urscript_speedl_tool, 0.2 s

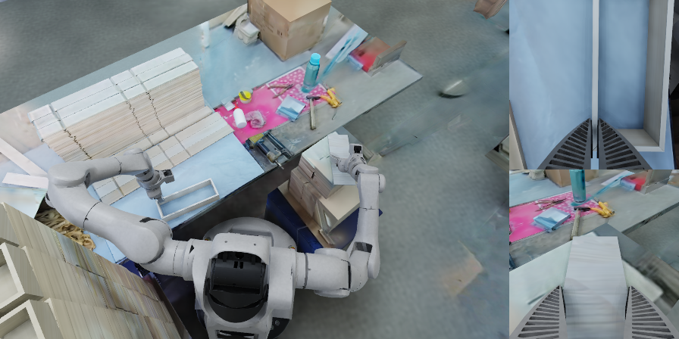R 444 1213 745, 1 72 70, 100 0 -2, 94. L -401 1312 560, 0 100 0, 44 0 -90, 7. Camera 1358, 2 88 48, 100 -3 0

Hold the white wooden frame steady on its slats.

speedl(in_tool([0.063, -0.132, -0.040, -0.03, 0.00, 0.00]), a=5) # right
rq_move(65) # right
speedl(in_tool([0.000, 0.000, 0.000, 0.00, 0.00, 0.00]), a=5) # left
rq_move(249) # left
